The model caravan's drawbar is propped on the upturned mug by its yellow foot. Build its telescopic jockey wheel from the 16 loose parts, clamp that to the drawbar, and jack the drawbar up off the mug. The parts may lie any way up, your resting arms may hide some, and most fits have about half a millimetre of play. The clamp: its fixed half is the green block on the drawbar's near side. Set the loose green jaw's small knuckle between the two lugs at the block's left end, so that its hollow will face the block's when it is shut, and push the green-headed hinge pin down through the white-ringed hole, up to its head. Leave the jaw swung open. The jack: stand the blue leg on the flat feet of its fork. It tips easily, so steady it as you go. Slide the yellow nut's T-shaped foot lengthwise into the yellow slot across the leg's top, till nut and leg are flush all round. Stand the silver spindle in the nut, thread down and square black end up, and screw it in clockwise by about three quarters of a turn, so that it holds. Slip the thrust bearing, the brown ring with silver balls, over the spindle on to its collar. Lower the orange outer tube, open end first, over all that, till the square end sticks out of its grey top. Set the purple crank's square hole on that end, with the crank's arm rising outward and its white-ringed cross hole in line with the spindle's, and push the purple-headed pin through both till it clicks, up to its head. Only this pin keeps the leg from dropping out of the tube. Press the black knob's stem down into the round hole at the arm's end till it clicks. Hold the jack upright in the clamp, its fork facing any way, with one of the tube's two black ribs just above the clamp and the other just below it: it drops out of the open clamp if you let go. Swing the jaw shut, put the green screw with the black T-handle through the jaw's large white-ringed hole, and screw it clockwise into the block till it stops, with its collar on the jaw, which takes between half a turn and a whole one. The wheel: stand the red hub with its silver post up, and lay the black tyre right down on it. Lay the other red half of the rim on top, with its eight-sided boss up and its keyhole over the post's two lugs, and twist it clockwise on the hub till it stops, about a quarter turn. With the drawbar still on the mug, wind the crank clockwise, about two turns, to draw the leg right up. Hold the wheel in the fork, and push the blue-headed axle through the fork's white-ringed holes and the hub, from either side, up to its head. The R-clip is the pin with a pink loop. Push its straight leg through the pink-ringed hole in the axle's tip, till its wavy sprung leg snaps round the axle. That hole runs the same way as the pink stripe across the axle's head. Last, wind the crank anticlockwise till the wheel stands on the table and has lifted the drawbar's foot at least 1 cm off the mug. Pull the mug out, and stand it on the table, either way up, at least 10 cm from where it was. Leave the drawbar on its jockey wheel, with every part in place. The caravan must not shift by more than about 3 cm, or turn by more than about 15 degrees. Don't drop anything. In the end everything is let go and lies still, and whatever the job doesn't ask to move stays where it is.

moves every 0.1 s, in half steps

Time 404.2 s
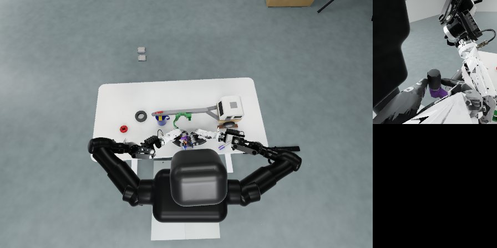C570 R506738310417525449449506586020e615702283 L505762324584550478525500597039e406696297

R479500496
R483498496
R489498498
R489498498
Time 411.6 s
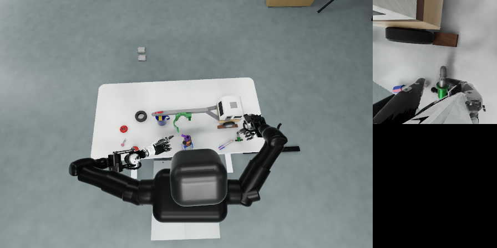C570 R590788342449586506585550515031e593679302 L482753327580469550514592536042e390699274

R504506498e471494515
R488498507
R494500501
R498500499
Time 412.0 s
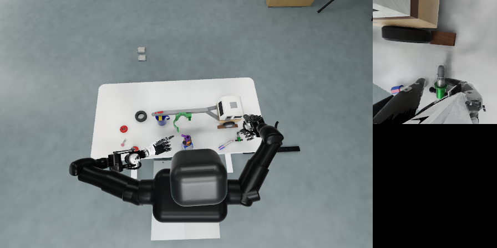C570 R590788343449586506586549516031e590679304 L482753327580468551514592535042e390699274

hold
R498510499
R498518499
R499516497
R499514497e477508514
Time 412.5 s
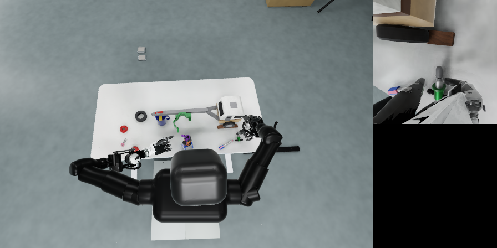C570 R590790342449586506586549516031e589680305 L482753327580468551514592535042e390699274

R500514500e470508517
R492512505
R493510503
R499512497
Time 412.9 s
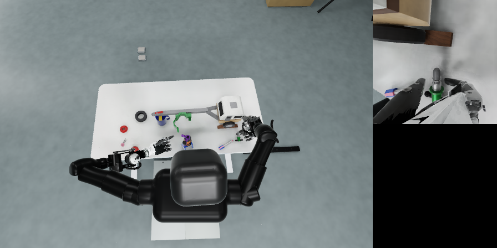C570 R590793343449586506586549516031e585682307 L482753327580468551514592535042e390699274

R499514497
R498514499e479510510
R498508499497500501485e479506510
R494502501497498501485
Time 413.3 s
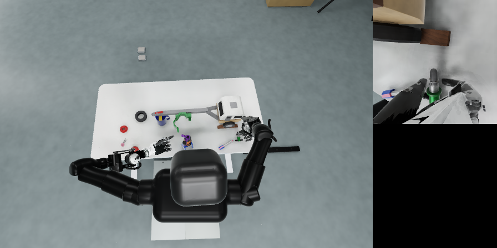C570 R590795343449586506585550515020e583683308 L482753327580468551514592535042e390699274

R497500501500500500494
hold
hold
hold
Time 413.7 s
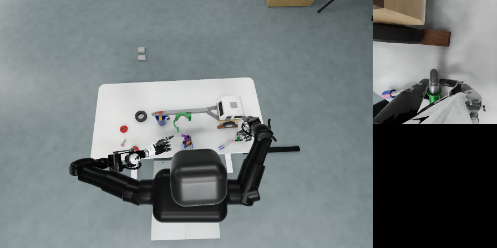C570 R590795343449586506586550515016e583683308 L482753327580468551514592535042e390699274

hold
R500500500500500500494
R500500500500500500494
hold
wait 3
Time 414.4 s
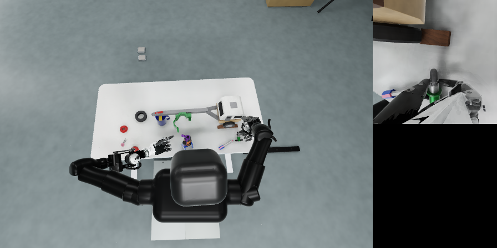C570 R590795342449586506586550515013e583683308 L482753327580468551514592535042e390699274

R500500500500500500491
R500500500500500500491
R500500500500500500491
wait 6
R500480500 L503480499490500489500
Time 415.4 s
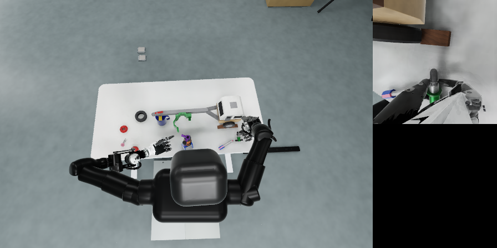C570 R590795342449586506586550515013e583683308 L482753327580468551514592535042e390699274

R500460500 L504458500481500478500
R492452502501500503491 L502446501481500474500
R479454503503500507491 L502446501483500475500
R457466501505500515491e489468491 L500454500483500478500
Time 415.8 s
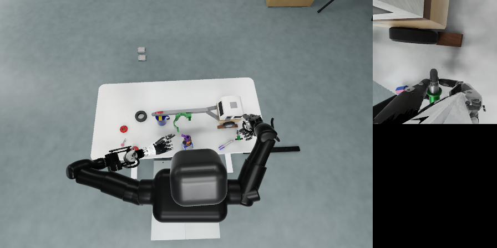C570 R587787342447585506584551515013e583676306 L483744326574463556531593521042e389696271

R438476501505500522491e490476494 L498456499484500480500
R438484501504496519491 L497466501488500485500
R441486500505498518491 L497466501490502486500
R437484498506500520491 L496466500489502484500
